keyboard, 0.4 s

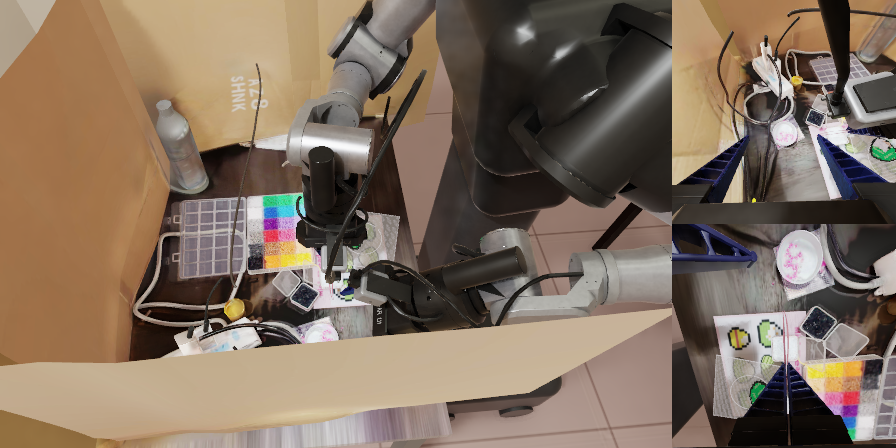R -12 781 444, 1 98 -17, -100 0 -5, 4. L 10 717 295, -80 60 7, 8 -1 100, 103. Camera 827, 0 83 56, 100 0 0

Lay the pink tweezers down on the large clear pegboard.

R> d4 f21 s2 x4
